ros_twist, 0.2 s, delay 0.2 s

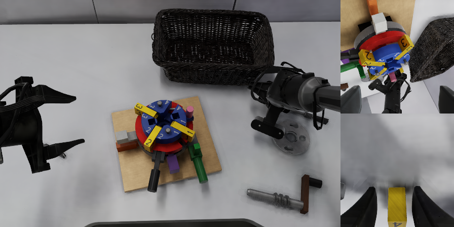R 419 -263 16, 45 -22 -87, 44 90 -1, 31. L 249 170 218, 44 -59 -68, 89 23 39, 65. Camera -9 9 698, 50 -1 -87, -1 -100 1

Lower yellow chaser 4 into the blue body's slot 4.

right_twist: {linear: {x: 0.001, y: 0.002, z: 0.001}, angular: {x: -0.01, y: 0.04, z: 0.02}}
right_gripper: {position: 0.000}
left_twist: {linear: {x: 0.000, y: 0.000, z: 0.000}, angular: {x: 0.00, y: 0.00, z: 0.00}}
left_gripper: {position: 0.066}
